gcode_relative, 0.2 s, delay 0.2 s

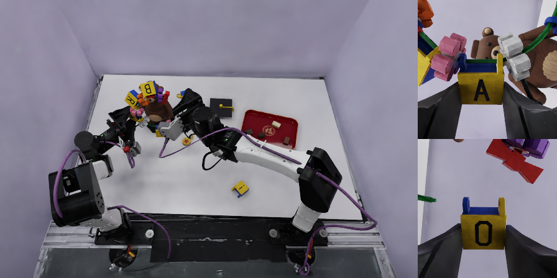R 375 74 302, 82 55 -18, 10 17 98, 42. L 369 280 222, 67 -74 7, -11 -19 -97, 43. Camera -172 12 949, 52 0 -86, -1 -100 0

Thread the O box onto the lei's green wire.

T1 G91 G1 X-0.2 Y0.1 Z-1.2 A0.0 B-0.2 C-0.1 S31.9
T2 G91 G1 X0.0 Y0.0 Z0.0 A0.0 B0.0 C0.0 S0.0
